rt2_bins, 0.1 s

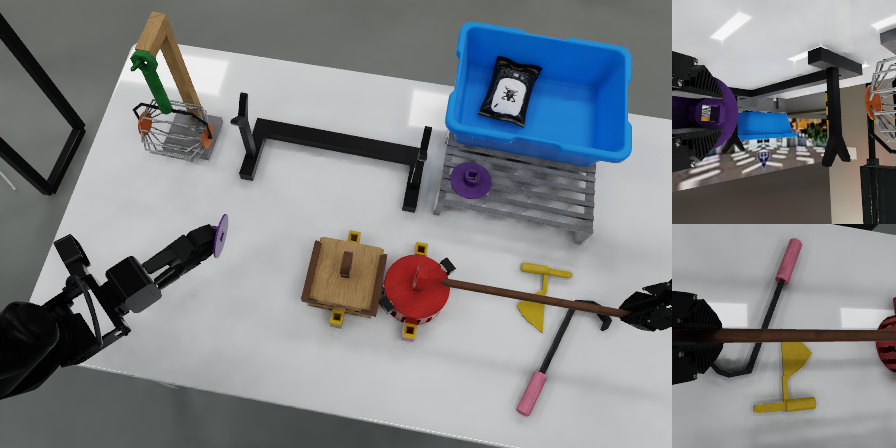R 411 -375 100, -15 42 -89, 99 -1 -17, 13. L 417 281 99, 76 -64 -7, 1 -9 100, 26. Camera 142 22 896, 39 7 -92, 18 -98 0

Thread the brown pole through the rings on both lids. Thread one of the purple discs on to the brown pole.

0 128 127 128 128 127 127 255 127 124 128 125 127 127 220
